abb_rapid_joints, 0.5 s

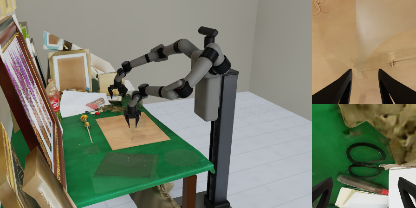R joints -37 67 -38 -67 -25 -18 -65, 429 -535 69, 2 -12 -99, 100 10 1, 87. L joints -48 8 -69 -85 -30 52 -76, 450 -49 43, -1 0 -100, -97 23 1, 36. Camera 901 1644 821, -31 -89 -34, -94 33 0
T_ROB_R: MoveAbsJ [-37.5,67.5,-38.3,-66.8,-24.5,-18.0,-64.6], vmax, fine, tool0;
T_ROB_R: g_MoveTo 87.2;
T_ROB_L: MoveAbsJ [-47.8,8.5,-69.0,-85.0,-30.0,51.7,-76.1], vmax, fine, tool0;
T_ROB_L: g_MoveTo 35.6;

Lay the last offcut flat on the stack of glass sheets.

T_ROB_R: MoveAbsJ [-34.4,65.3,-36.4,-65.8,-26.4,-17.5,-63.5], vmax, fine, tool0;
T_ROB_R: g_MoveTo 88.9;
T_ROB_L: MoveAbsJ [-47.5,8.5,-68.6,-85.0,-30.4,50.9,-75.3], vmax, fine, tool0;
T_ROB_L: g_MoveTo 35.2;
